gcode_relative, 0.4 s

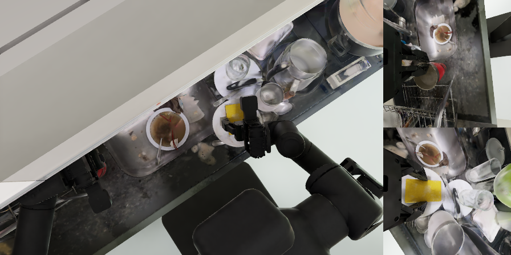R 302 -242 195, 42 -16 -90, -42 -90 -4, 65. L 421 239 339, 14 6 -99, 13 99 8, 3. Camera 221 7 1348, 12 -8 -99, -55 -84 0

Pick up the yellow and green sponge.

T1 G91 G1 X-0.5 Y5.4 Z40.4 A0.0 B0.0 C0.0 S54.9
T2 G91 G1 X4.4 Y2.6 Z-15.9 A0.7 B-0.3 C-0.2 S0.0
